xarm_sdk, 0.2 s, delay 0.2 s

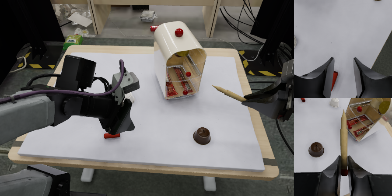R 249 -146 151, 38 90 -20, 90 -31 30, 11. L 217 164 78, 36 -72 -60, -86 -51 9, 36. Camera -116 73 557, 66 7 -75, 8 -100 -3
right.set_servo_cartesian([249.0, -146.1, 151.5, 123.4, -69.0, 125.7])
right.set_gripper_position(110)
left.set_servo_cartesian([216.8, 164.1, 77.8, 171.3, -52.6, -52.6])
left.set_gripper_position(347)

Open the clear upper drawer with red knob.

right.set_servo_cartesian([255.0, -197.1, 181.5, 99.0, -67.8, 143.9])
right.set_gripper_position(0)
left.set_servo_cartesian([246.8, 143.2, 99.2, 176.2, -53.4, -40.3])
left.set_gripper_position(348)
